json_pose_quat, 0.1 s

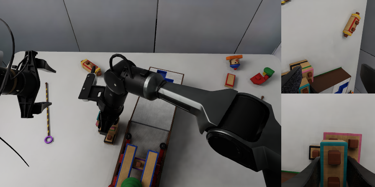R 277 110 101, 6 26 -96, 98 -17 2, 31. L 310 267 211, 52 -22 -83, 85 -2 53, 82. Camera -35 5 665, 58 1 -81, 1 -100 0
{"right": {"position": [0.277, 0.110, 0.101], "rotation": [0.080, -0.758, -0.638, -0.109], "gripper": 0.031}, "left": {"position": [0.310, 0.267, 0.211], "rotation": [0.269, 0.704, 0.646, 0.120], "gripper": 0.082}}

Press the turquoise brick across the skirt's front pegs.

{"right": {"position": [0.273, 0.114, 0.113], "rotation": [0.075, -0.759, -0.624, -0.172], "gripper": 0.018}}
